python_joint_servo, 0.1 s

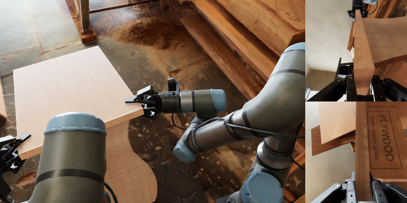R joints -55 -100 -141 54 122 98, 406 20 675, 39 91 -12, -24 -3 -97, 27. L joints -16 -84 -117 -146 37 247, 382 362 675, 58 -80 -14, -26 -2 -97, 27. Camera -165 152 1417, 58 -22 -78, -35 -94 0
right.servo_j([-0.952, -1.748, -2.454, 0.941, 2.130, 1.718])
right.gripper.move(0.027)
left.servo_j([-0.280, -1.473, -2.047, -2.540, 0.653, 4.313])
left.gripper.move(0.027)

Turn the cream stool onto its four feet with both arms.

right.servo_j([-0.922, -1.760, -2.501, 1.012, 2.097, 1.714])
right.gripper.move(0.000)
left.servo_j([-0.235, -1.459, -2.085, -2.550, 0.692, 4.366])
left.gripper.move(0.000)
